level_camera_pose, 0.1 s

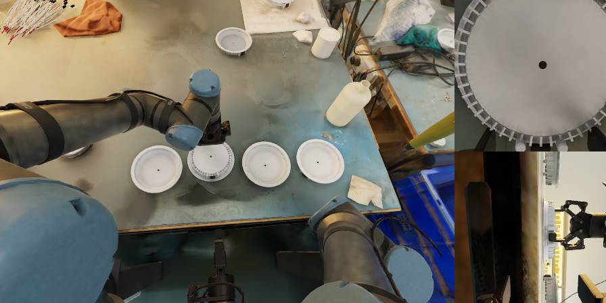R 6 724 50, -8 10 99, -1 -99 10, 68. L -33 711 369, 0 100 0, -99 0 -13, 87. Camera 731, 4 91 42, 100 -5 0
R502681263492510599499401510068 L492678342500600500401500487087

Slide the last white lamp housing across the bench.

L492677339500600500401500487087
